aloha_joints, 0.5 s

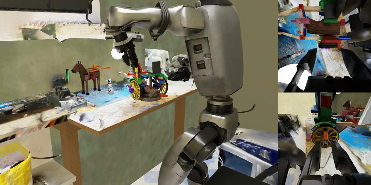R joints -37 -59 93 19 61 -63 32, 193 -80 69, 27 95 -14, 96 -27 -2, 21. L joints -91 72 -75 -10 -31 29 -73, 255 106 151, -14 -36 -92, -96 27 4, 55. Camera -363 749 302, 64 -71 -29, -74 -67 0
[-1.587, 1.256, -1.308, -0.168, -0.535, 0.510, -1.271, 0.67, -0.645, -1.028, 1.625, 0.333, 1.063, -1.105, 0.550, 0.25]

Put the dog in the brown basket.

[-1.641, 1.277, -1.290, -0.141, -0.542, 0.498, -1.354, 0.67, -0.645, -1.028, 1.625, 0.333, 1.063, -1.105, 0.550, 0.26]
